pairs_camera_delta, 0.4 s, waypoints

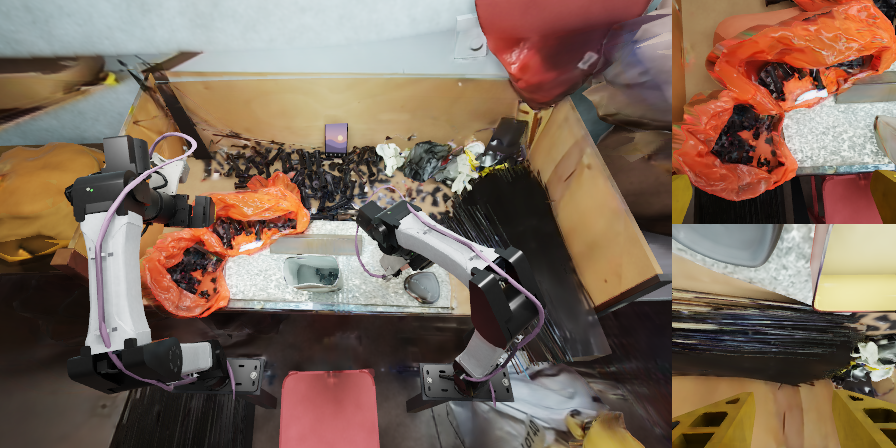R 222 61 884, 59 14 80, -48 -73 49, 41. L -319 -23 745, 4 8 100, 100 3 -4, 94. Camera 936, -1 -52 -85

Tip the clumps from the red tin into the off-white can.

R: position x=+1 y=-3 z=-9 rotation rx=+1.6 ry=-0.7 rz=+1.2 grip=+1 | L: position x=+0 y=+0 z=+0
